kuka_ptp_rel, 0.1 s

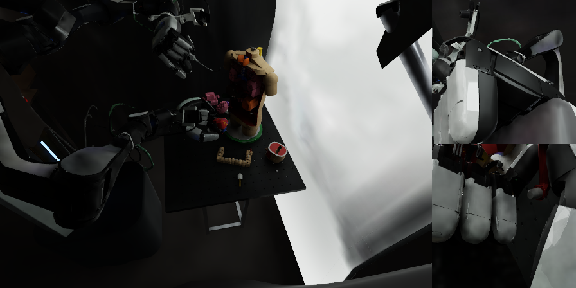R joints -31 -73 41 -116 -45 -32, 456 -98 122, 43 -42 -80, -60 -79 9, 7, tips 52 94 71, 53 62 75, 28 80 14, 41 79 -2, 54 79 -14. L joints -10 -52 67 103 -70 3, 392 50 269, -7 -31 -95, -30 -90 32, 51, tips 38 -113 76, 38 -36 79, 23 -73 15, 37 -72 0, 52 -72 -12. Camera 352 -564 630, 14 64 -76, 97 -23 -2

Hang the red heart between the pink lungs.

R: PTP_REL {A1 -0.62, A2 0.72, A3 -0.87, A4 -1.35, A5 -0.85, A6 -1.58}
R: GRIP(0.0)
L: PTP_REL {A1 -2.66, A2 -2.72, A3 1.13, A4 2.20, A5 -0.83, A6 -3.02}
L: GRIP(56.9)
